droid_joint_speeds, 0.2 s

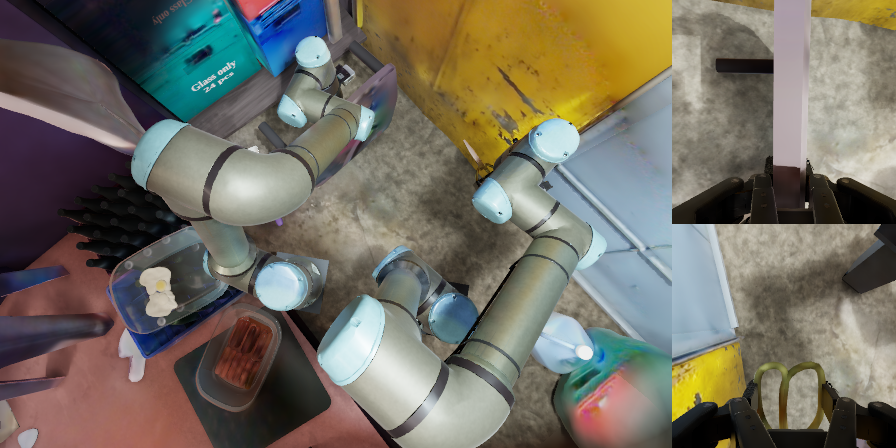R joints 58 -107 131 -115 -90 -70, 352 -269 462, 1 0 -100, -61 79 0, 60. L joints 76 -68 115 -135 -99 -154, 519 170 320, -8 -15 -99, -62 -76 17, 27. Camera 86 10 1391, 10 10 -99, 17 -98 -9

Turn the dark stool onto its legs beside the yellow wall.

[0.00, 0.00, 0.00, 0.00, 0.00, 0.00, 0.42, 0.08, -0.02, -0.02, 0.03, -0.27, -0.58, 1.00]
